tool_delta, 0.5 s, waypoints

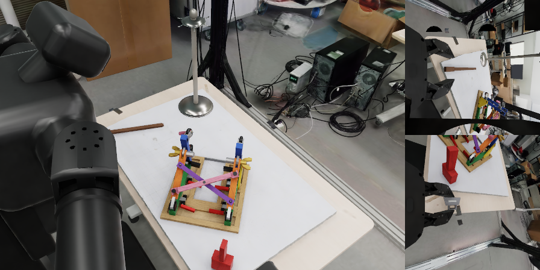R 125 933 359, 31 85 43, 55 21 -81, 43. L -418 906 1004, 82 53 20, 24 0 -97, 71. Camera 977, 0 70 72, 100 0 0

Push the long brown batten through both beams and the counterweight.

R500500500500500500457 L474504556500501500484
